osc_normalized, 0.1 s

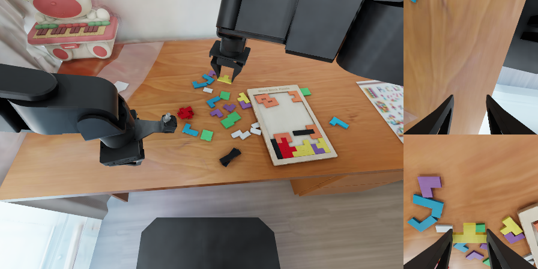R 660 -50 51, -2 2 -100, -35 -94 -1, 43. L 382 175 79, 0 -1 -100, -97 -24 0, 41. Base. Camera 219 25 449, 50 0 -87, 0 -100 0

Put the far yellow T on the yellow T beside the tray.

[0.001, -0.020, 0.015, -0.019, -0.014, 0.117, 0.28, 0.000, 0.000, 0.000, 0.000, 0.000, 0.000, 0.13, 0.000, 0.000, 0.000]
